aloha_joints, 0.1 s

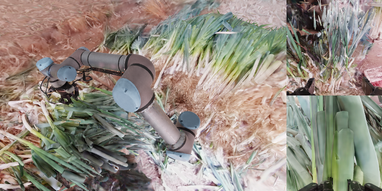R joints 96 -53 64 -91 -89 8, 675 -243 565, -18 0 -98, 3 100 0, 24. L joints 71 -127 111 -104 -81 -15, 376 503 854, 52 -2 -85, 3 100 0, 88. Camera 24 8 1361, 30 -52 -80, -87 -50 0
[1.240, -2.221, 1.944, -1.809, -1.415, -0.257, 1.00, 1.673, -0.919, 1.122, -1.586, -1.546, 0.133, 0.28]

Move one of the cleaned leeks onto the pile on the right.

[1.240, -2.221, 1.944, -1.809, -1.415, -0.257, 1.00, 1.670, -0.925, 1.119, -1.582, -1.548, 0.129, 0.00]
